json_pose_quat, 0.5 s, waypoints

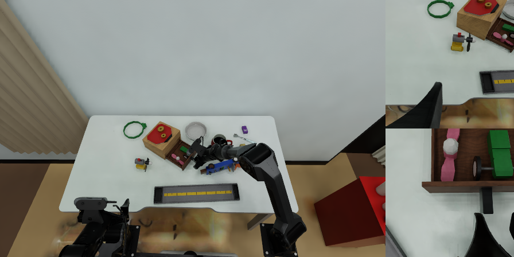R 376 6 80, 29 41 -86, 83 -56 1, 29. L 81 302 345, 78 -1 -63, -1 -100 1, 100. Camera -110 18 1065, 57 1 -82, 0 -100 -1
{"right": {"position": [0.376, 0.006, 0.080], "rotation": [0.119, -0.853, -0.452, -0.232], "gripper": 0.029}, "left": {"position": [0.081, 0.302, 0.345], "rotation": [0.005, 0.902, -0.003, 0.432], "gripper": 0.100}}

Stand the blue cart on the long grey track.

{"right": {"position": [0.349, -0.073, 0.115], "rotation": [0.127, -0.892, -0.391, -0.188], "gripper": 0.030}, "left": {"position": [0.159, 0.298, 0.291], "rotation": [0.002, 0.963, -0.006, 0.271]}}
